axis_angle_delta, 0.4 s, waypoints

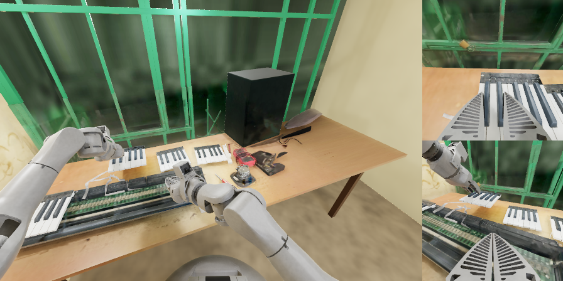R 374 193 128, 66 60 -46, 67 -74 0, 0. L 553 488 117, 68 27 -69, 37 -93 0, 39. Base. Camera -115 24 638, 84 0 -55, -1 -100 0

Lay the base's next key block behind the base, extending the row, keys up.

right position: 0.0 0.0 0.0
left position: 2.8 -0.5 -3.4; rotation: -0.30 -0.17 0.94 0.4; gripper: 0.0
